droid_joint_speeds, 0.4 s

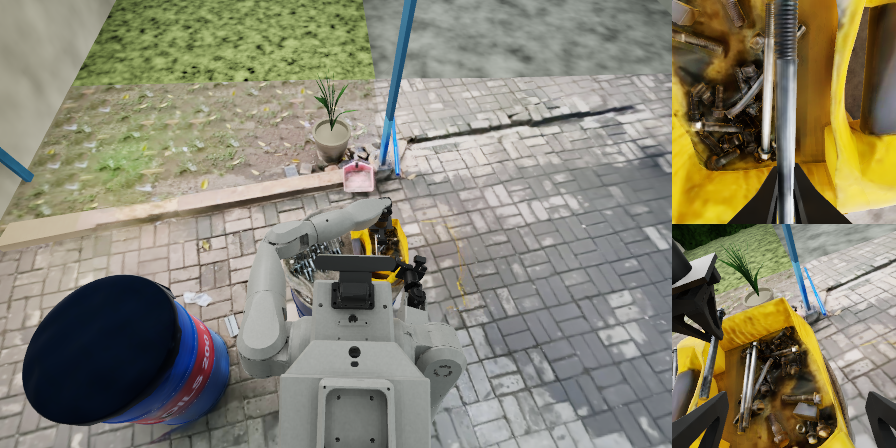R joints 31 7 -8 127 -14 -29 3, 439 -255 154, 93 0 -36, -11 -95 -28, 89. L joints 66 8 -88 -68 -28 -25 79, 590 -143 115, 1 1 -100, -4 100 1, 9. Camera -154 37 1460, 50 1 -86, 2 -100 1

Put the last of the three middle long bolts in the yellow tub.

[0.00, 0.00, 0.00, 0.00, 0.00, 0.00, 0.00, 0.01, -0.09, -0.09, -0.08, 0.19, -0.14, -0.04, -0.18, 1.00]
